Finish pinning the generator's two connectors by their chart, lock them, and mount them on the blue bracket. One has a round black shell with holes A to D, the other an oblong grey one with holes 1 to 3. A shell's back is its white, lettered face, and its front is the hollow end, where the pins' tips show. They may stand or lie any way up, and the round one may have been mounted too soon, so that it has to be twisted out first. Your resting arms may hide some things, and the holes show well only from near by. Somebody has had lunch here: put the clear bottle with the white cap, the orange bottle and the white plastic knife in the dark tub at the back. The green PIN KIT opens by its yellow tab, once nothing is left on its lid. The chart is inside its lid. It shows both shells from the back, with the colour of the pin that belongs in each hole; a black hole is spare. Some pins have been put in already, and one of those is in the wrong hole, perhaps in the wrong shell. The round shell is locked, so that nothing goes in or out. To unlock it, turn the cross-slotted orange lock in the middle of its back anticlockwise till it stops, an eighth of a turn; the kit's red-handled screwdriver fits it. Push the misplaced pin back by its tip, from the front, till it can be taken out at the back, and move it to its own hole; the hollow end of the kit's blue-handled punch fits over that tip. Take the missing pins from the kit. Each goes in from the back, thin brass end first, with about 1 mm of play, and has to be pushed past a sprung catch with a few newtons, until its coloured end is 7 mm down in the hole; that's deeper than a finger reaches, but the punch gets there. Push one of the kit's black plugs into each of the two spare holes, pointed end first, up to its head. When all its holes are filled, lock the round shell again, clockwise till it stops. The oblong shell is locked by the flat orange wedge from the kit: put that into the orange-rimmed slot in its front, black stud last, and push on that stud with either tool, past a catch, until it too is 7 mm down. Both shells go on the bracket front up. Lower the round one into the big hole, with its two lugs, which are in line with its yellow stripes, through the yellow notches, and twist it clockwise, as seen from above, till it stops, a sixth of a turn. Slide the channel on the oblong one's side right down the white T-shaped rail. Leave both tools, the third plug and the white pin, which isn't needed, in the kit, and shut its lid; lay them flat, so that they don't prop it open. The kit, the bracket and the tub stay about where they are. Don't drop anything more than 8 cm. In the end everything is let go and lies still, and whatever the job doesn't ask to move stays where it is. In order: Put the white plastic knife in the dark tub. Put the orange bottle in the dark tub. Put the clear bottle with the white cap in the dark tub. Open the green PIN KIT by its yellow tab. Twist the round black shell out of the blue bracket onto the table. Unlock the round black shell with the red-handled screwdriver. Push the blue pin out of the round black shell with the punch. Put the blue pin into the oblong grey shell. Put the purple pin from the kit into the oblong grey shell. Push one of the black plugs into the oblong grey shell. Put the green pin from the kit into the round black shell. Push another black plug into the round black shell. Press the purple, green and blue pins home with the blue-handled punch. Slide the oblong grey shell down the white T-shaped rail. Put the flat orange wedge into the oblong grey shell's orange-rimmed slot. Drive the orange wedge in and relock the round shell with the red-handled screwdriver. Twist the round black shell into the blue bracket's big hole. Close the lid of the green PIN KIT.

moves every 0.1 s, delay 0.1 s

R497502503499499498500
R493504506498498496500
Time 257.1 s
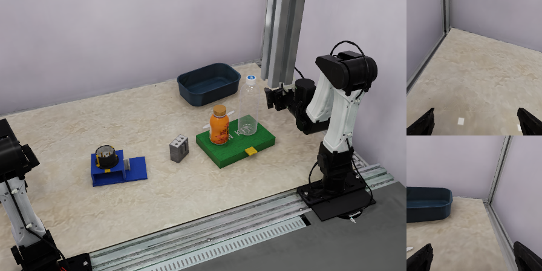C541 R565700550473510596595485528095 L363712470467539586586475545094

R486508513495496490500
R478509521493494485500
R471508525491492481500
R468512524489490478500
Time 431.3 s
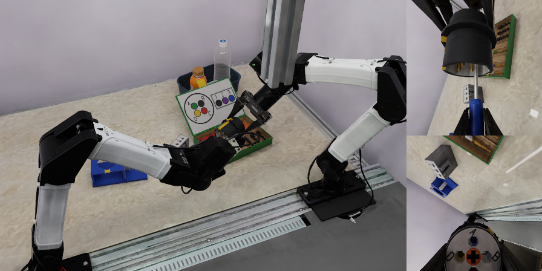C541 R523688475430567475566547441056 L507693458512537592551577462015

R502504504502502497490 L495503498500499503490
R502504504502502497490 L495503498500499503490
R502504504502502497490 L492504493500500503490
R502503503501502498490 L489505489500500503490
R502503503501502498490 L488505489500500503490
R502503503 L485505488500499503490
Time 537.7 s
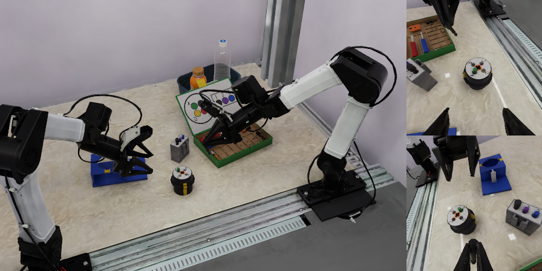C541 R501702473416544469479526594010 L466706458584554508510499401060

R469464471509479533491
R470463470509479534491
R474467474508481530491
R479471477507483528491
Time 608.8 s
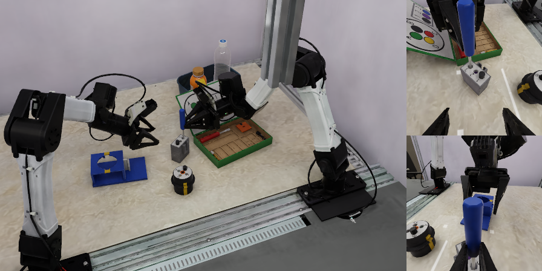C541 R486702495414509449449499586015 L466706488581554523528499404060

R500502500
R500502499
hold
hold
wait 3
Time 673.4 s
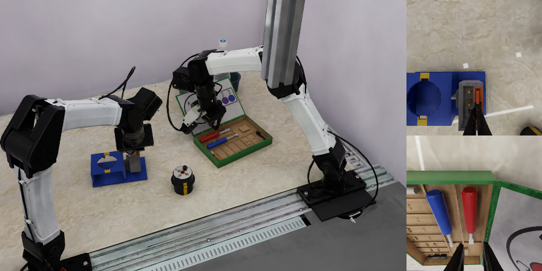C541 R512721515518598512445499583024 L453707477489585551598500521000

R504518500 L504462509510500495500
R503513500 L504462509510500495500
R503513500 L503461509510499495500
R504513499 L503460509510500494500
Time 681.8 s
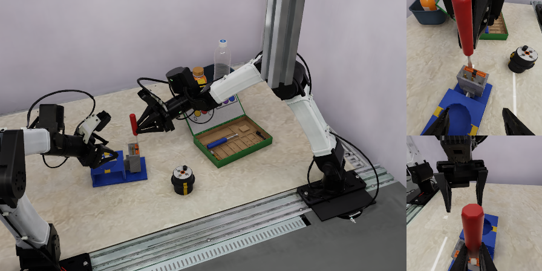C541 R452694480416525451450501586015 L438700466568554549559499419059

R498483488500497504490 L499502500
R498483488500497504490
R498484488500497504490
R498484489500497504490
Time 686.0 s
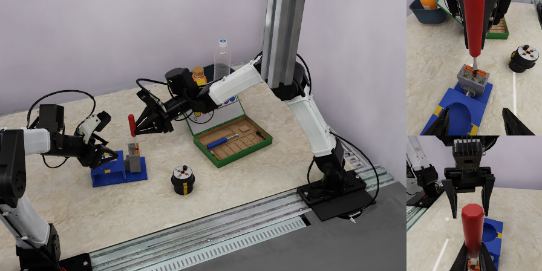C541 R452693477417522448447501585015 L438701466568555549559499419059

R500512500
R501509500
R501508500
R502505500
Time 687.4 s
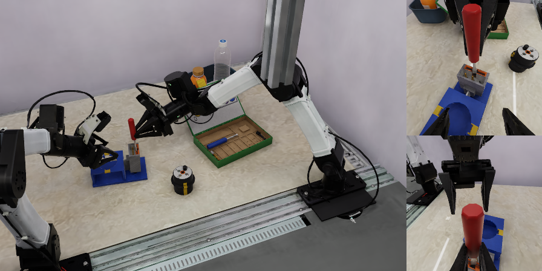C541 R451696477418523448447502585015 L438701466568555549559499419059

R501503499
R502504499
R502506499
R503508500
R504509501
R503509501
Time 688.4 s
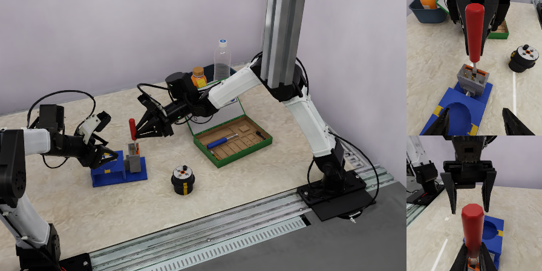C541 R452696477417521448447499585015 L438701466568555549559499419059

R502509500498501496490
R502509500498501496490
R502508500498500496490
R502508500499500496490
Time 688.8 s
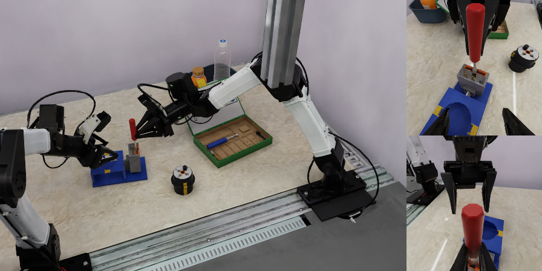C541 R452696477417521448447499585015 L438701466568555549559499419059

R502507500499500496490
R502507500499500496490
R501507500498500497490
R501507500498500497490
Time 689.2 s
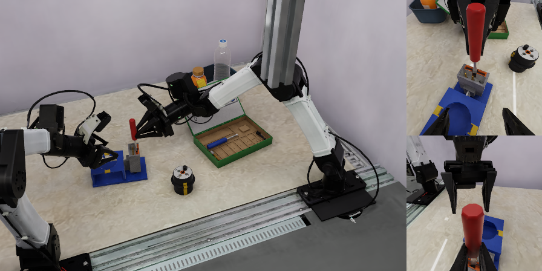C541 R452696477417521448447499584015 L438701466568555549559499419059

R501507500498500497490
R501507500498500497490
R501507500498500497490
R501507500498500497490
R501507500498501497490
R501507500499501497490
R500501500499500499490 L506500497500500502500
R499495500500499501490 L511499494499499504500
R499490499500499503490 L518497486499494510500
R498485499501499505490 L525491479500491515500
R499478499502499506490 L523484472503485516500
R499470499502499507490 L516482471504480516500
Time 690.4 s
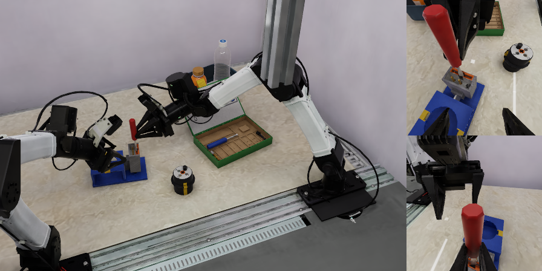C541 R452696477417521448447499584015 L446700461563560549559504419059

R500466499503499508490 L506486476505475514519
R500461499503499510490 L501488481506472511519
R499462499504499510490 L499490493509471507513
R499462499504498511490 L498489501511470503500
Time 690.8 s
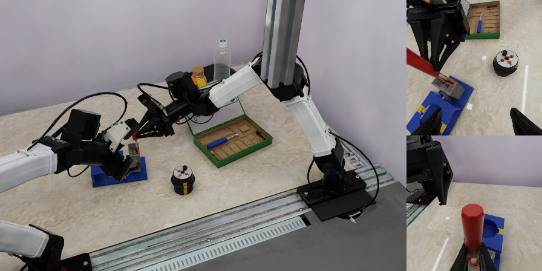C541 R452696477417523448447501585015 L455694451550562560567517427078

R499462498504498511490 L504489512514471499500
R499462498504498511490 L511486521517472495500
R499462498504498511490 L521490526518474492500
R498462498504498511490 L527493528518476489500
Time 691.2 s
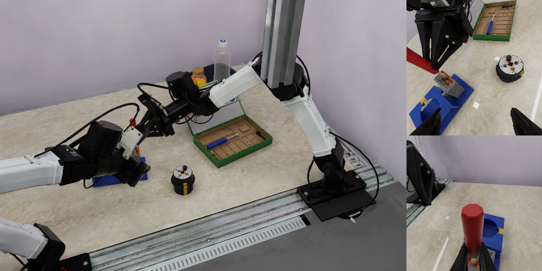C541 R453696477417523449447501585015 L460695450536558573577525442078

R498463498504498512490 L520490525516480489500
R498464499504498512490 L522489522517482486500
R497466499504498512490 L526489519517482484500
R497474500503498510490 L525492514516485485500
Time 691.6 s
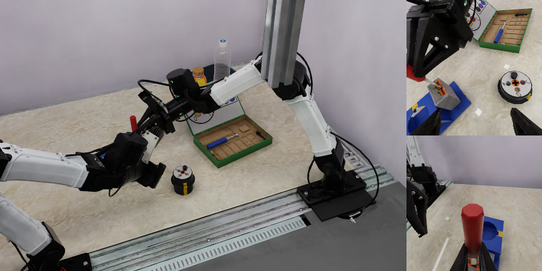C541 R453692476417522448447499585015 L469699455528549582585526455078

R496485501503499507490 L527500507515485485500
R495494502502500505490 L525499504516484482500
R496497502501501503490 L521494503515485483500
R496499502 L518500497514485482500
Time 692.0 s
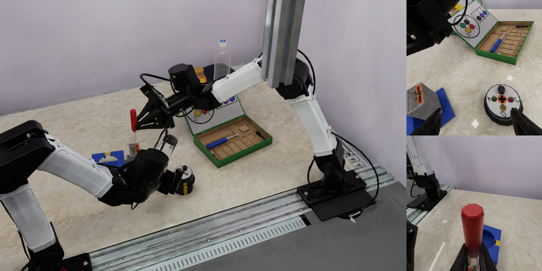C541 R453687476417517447446494584015 L479706455525540588590524464078

R497501502 L514499495514485480500
R498503502 L512498493513486481500
R498504502 L507502491512487482500
R498506501 L502497492511487483500
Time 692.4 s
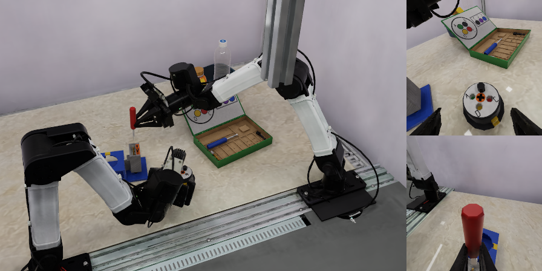C541 R452685476416516448446492584015 L485712452522530593595517472078

R499506501 L499495492510488484500
R499507501 L498496492508489486500
R499507502 L497495494507491488500
R499507501 L497495495506492490500
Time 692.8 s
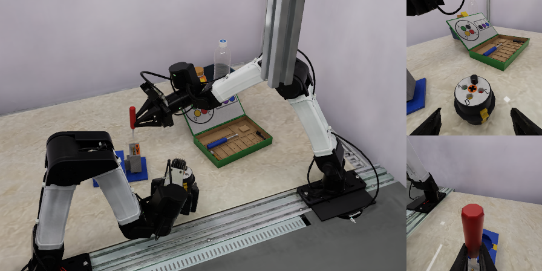C541 R452685476416515448446492584015 L487715449519522596597509479078

R499507501 L496496496505492491500
R499506501 L496497495504493492500
R499505501 L496499494504493493500
R500503501 L496500494504493494500
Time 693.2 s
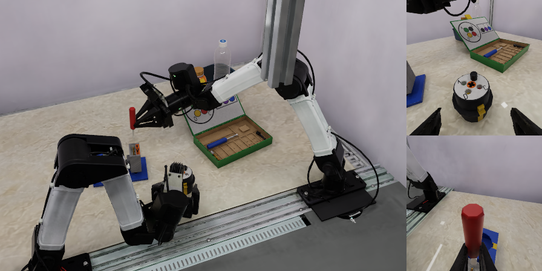C541 R452686476416516448447492584015 L488716448517518597598503482078

L495498496504494495500
L495496498503495496500
L496493500503495496500
L496494500502495498500
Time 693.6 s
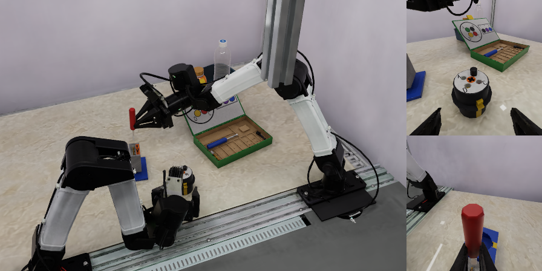C541 R452687477416516448447493584015 L488717446516516597599500483078

L496495500502496498500
L496495499502496499500
L497496499502497499500
L498497499
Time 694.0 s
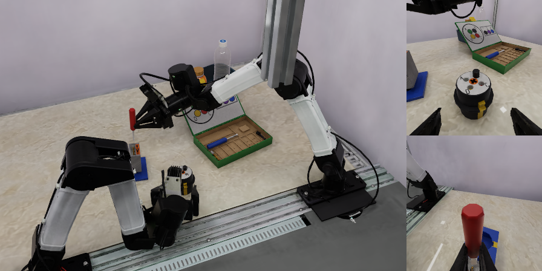C541 R452687476416517448447493584015 L487716446514514598599499486078

L499498500
hold
hold
hold
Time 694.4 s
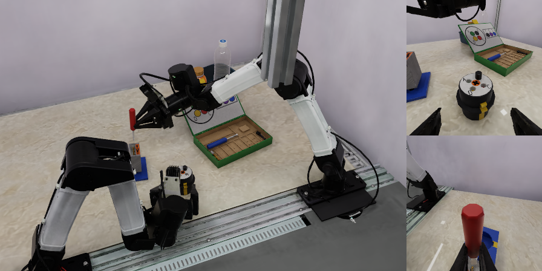C541 R452687476416517448447493584015 L486715446513513598599498487078

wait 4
R503501497501498499490 L501500504
R506503496502496498490 L501501508
R514507490504492496490 L502502518
R522508485505488495490 L504503525499500500500
R532507479506483495490 L505502532
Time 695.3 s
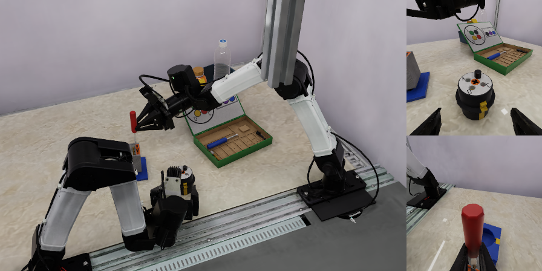C541 R453690476418521447445495583015 L486716448513513598599500487078

R539502476505481495490 L508500533
R545494474504479498490 L508500527
R548486473502479499490 L508501522
R550483471500479501490 L506500515500503500500
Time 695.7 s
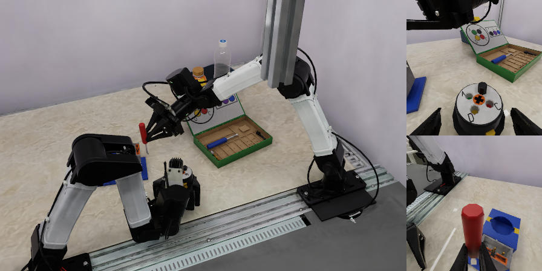C541 R462695471428529437433497574015 L487717456511514598599499489078

R552483471498479501490 L506498511
R552482471495480502490 L504497508
R550482473493482501490 L504496506
R541482477493486502490 L503497506
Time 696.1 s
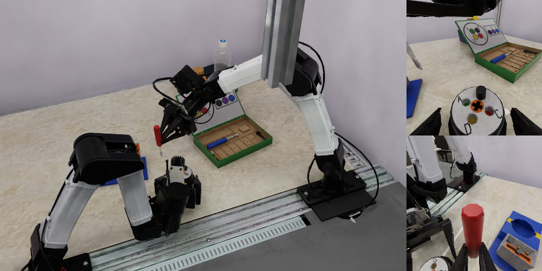C541 R473692465440531426422497563015 L488718458512515598599501487078

R537482479492488502490 L502497506
R533483482492490503490 L502497506
R532484483492491502490 L502497505
R529485485492492502490 L501498503
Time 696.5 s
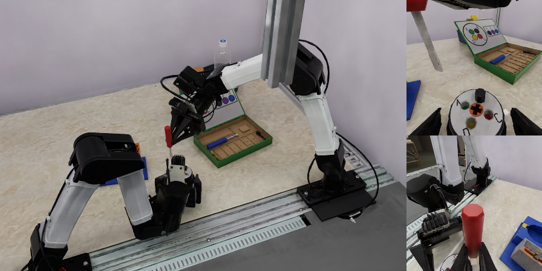C541 R480690461446528420417498555015 L488718459513514598599500487078

R525490487493494502490
R521493489493495502490
R519496490493495502490
R516495492494496502490
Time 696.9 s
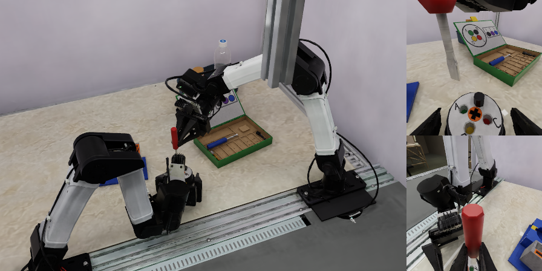C541 R484690459449526418415499552015 L489717460513514598599499487078

R514497493494496502490
R513499493494497501490
R513499494494497501490 L499500500500500500460
R512499494494498500490 L500500500500500500460
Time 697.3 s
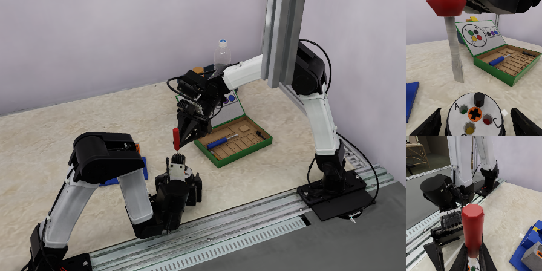C541 R485690458450526417414498551015 L488717460513514598599499487072

R511497495494498501490 L500500500500500500460
R511497494494498500490 L500500500500500500460
R510495495494498501490 L500500500500500500460
R509494495494498501490 L500500500500500500460
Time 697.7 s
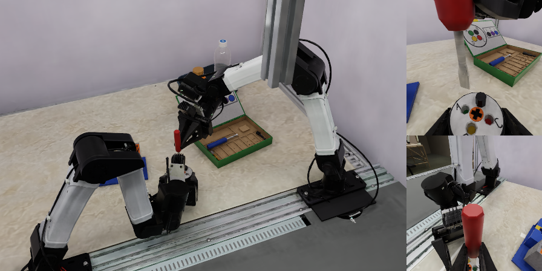C541 R486691458451526417414499551015 L488717460513514598599499487056

R508494496495498501490
R505492497497498502490
R503492498
R502494498
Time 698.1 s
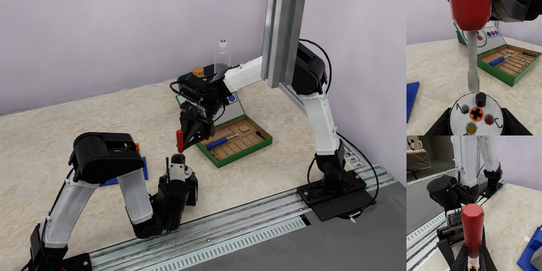C541 R487691457452522415413501550015 L488717460513514598599499487056

R501496499
R500498500
hold
hold
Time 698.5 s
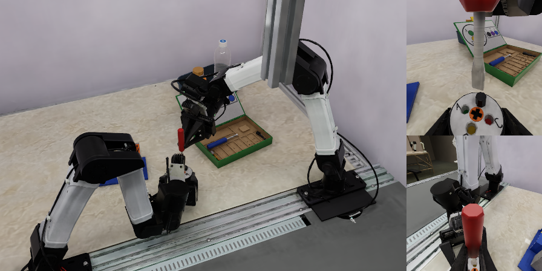C541 R488690457452521415413500549015 L488717460513514598599499487056

hold
hold
hold
hold
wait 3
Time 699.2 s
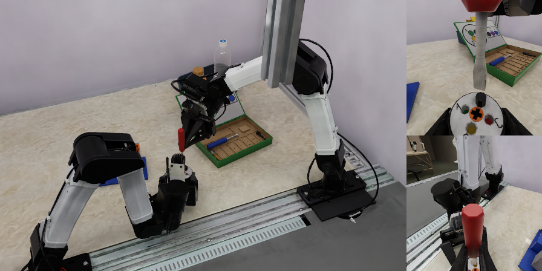C541 R488689457452521415413500549015 L488717460513514598599499487056

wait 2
R500502500
R500502500
R501503500502501503490
R502504499504502507490
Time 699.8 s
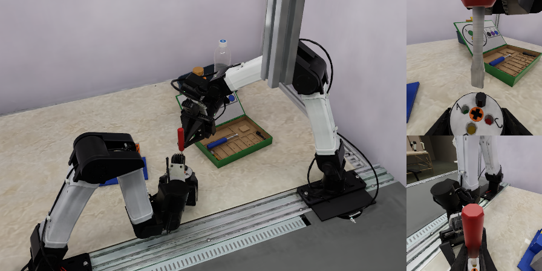C541 R488689457452521415413500549015 L488717460513514598599499487056

R502511499503502505490
R502515499502501502490
R499515501
R500515500500501498490
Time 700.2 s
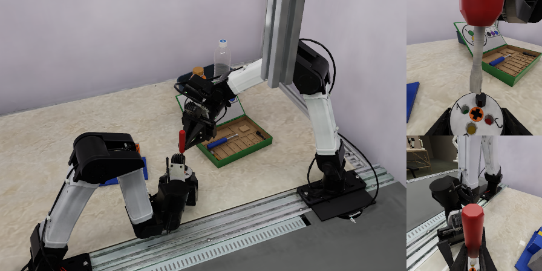C541 R488691457450520415413494549015 L488717460513514598599499487056

R500518500500501497490
R501522500499501495490
R501525500498501493490
R501528500497501492490
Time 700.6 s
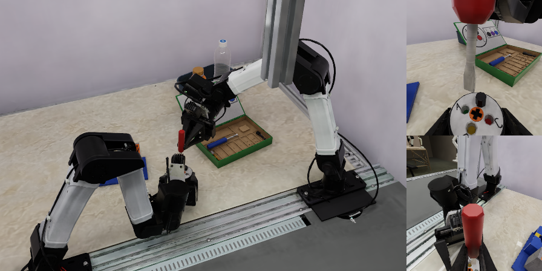C541 R488691457450520416413492549015 L488717460513514598599499487056

R501527499497501492490
R502525499498501493490
R503523499498501493490
R503521499498501493490
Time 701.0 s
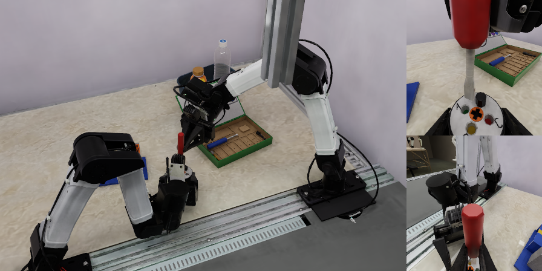C541 R487693457450520416413494550015 L488717460513514598599499487056

R503521499498501493490
R503520499498501494490
R503520499498501494490
R503520499498501494490
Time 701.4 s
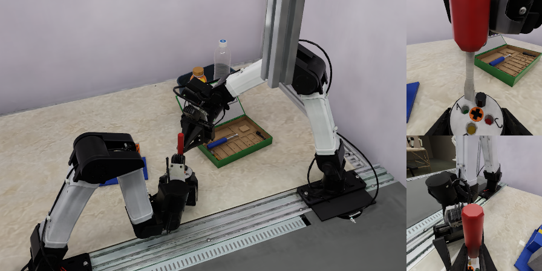C541 R487694457450520416413495550015 L488717460513514598599499487056

R502517499498501494490
R501511500499500496490
R500503500
hold
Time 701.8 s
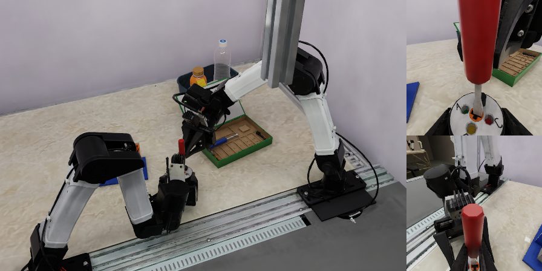C541 R488699457451521415414501550015 L488717460513514598599499487056

R499497500
R499497500
R499496500
R499496501
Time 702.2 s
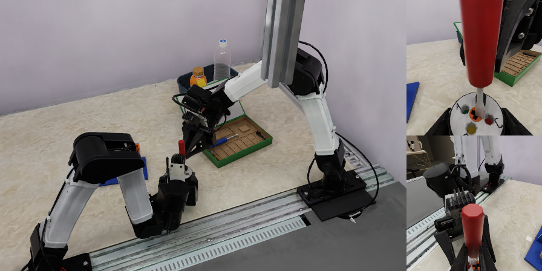C541 R488699457451521415414502550015 L488717460513514598599499487056

R498496501
R499497501
hold
hold
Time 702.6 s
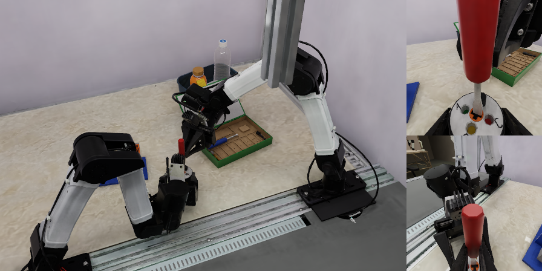C541 R488698457451521415413501550015 L488717460513514598599499487056

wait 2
R500500501
hold
R499500502
R499500502
hold
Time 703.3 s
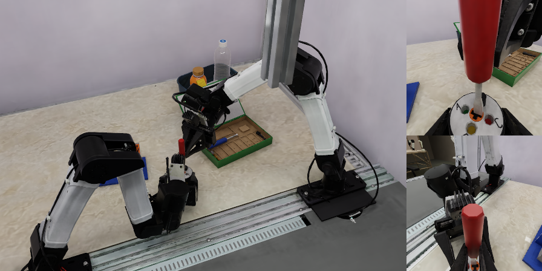C541 R488698457451521415413500550015 L488717460513514598599499487056

hold
hold
hold
hold
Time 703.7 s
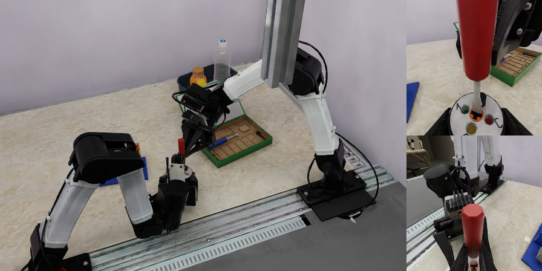C541 R488699457451521415413501550015 L488717460513514598599499487056

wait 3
R500503500
R500506500499500499490
R499509500499500498490
R499507500
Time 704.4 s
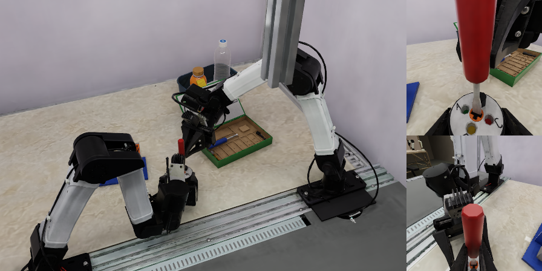C541 R488699458451521415413501550015 L488717460513514598599499487056

R499504500
hold
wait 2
R500500499500501500490
R500500498
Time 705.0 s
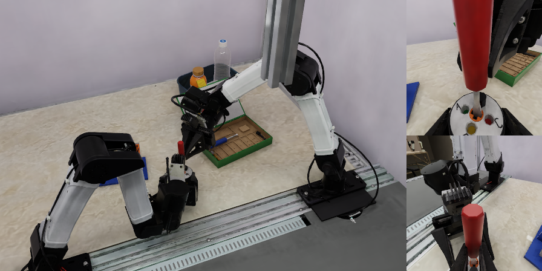C541 R488701458452522415413503550015 L488717460513514598599499487056

R500500498500505500490
R502501497500507500490
R502500497501510500490
R501500499502513498490
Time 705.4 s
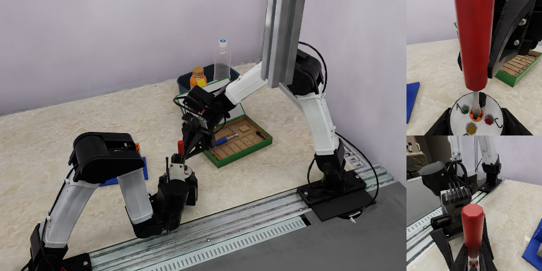C541 R488701458448519417415502553015 L488717460513514598599499487056

R499501499501516497490
R498501499501519497490
R497501500500521496490
R497501500500523496490
